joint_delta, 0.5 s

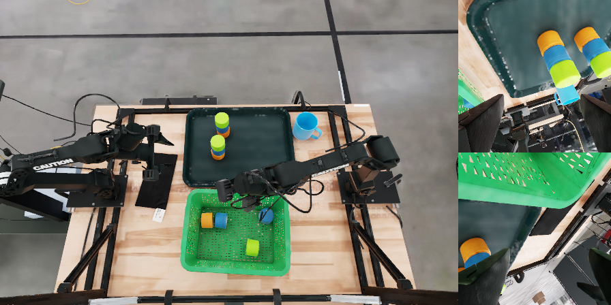R joints 12 103 78 -23 22 -108, -22 23 182, 26 69 -68, -42 71 56, 62. L joints 19 46 38 -35 1 -154, 81 207 193, 21 -69 -69, 95 -1 31, 61. Camera -301 4 1036, 42 1 -91, -1 -100 -1

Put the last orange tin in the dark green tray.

R572634596528562239501 L500500500500500500501
